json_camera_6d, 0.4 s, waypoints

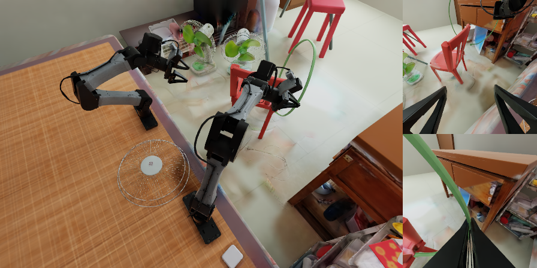R 368 -116 788, 94 31 17, -16 79 -59, 5. L -72 -278 929, 90 27 33, -4 83 -56, 85. Camera 874, 0 -55 -83
{"right": {"position": [0.368, -0.116, 0.788], "rotation": [0.312, -0.525, -0.792, -0.157, 0.793, -0.588], "gripper": 0.005}, "left": {"position": [-0.072, -0.278, 0.929], "rotation": [0.426, -0.490, -0.760, -0.045, 0.828, -0.559], "gripper": 0.085}}

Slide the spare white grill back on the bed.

{"right": {"position": [0.354, -0.077, 0.839], "rotation": [0.291, -0.627, -0.722, -0.216, 0.693, -0.688], "gripper": 0.000}, "left": {"position": [-0.072, -0.278, 0.929], "rotation": [0.429, -0.492, -0.757, -0.041, 0.827, -0.561], "gripper": 0.085}}
